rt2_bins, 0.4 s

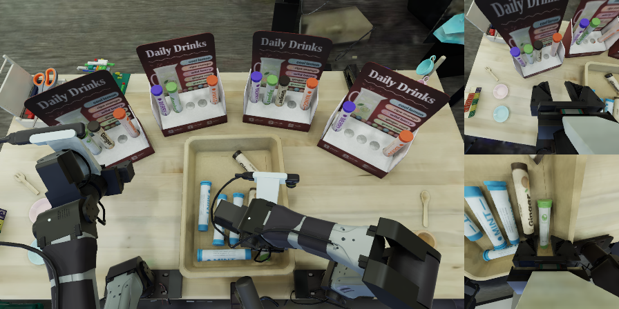R 96 -77 22, 0 -16 -99, -11 -98 16, 35. L 268 319 184, 70 10 -71, 14 -99 0, 49. Camera -13 3 844, 43 1 -90, 0 -100 -2

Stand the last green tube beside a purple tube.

0 128 129 130 129 128 128 226 128 128 128 128 128 128 119
